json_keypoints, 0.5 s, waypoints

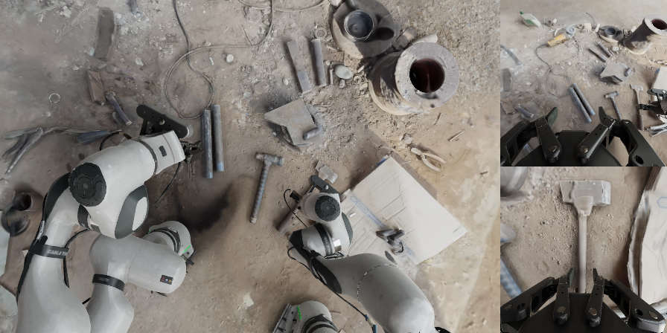R 363 -68 26, -1 0 -100, -15 -99 0, 46. L 349 363 394, 48 -2 -88, 1 -100 3, 89. Camera 303 144 1172, 8 3 -100, 49 -87 1
{"right": {"points": [364.0, -68.0, 146.0, 367.9, -35.1, 26.0, 357.7, -100.4, 26.0]}, "left": {"points": [292.4, 365.9, 499.8, 350.1, 308.6, 396.0, 348.7, 417.5, 392.4]}}

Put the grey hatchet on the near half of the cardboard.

{"right": {"points": [365.3, -65.5, 139.9, 366.8, -55.5, 19.9, 363.8, -75.2, 19.9]}}
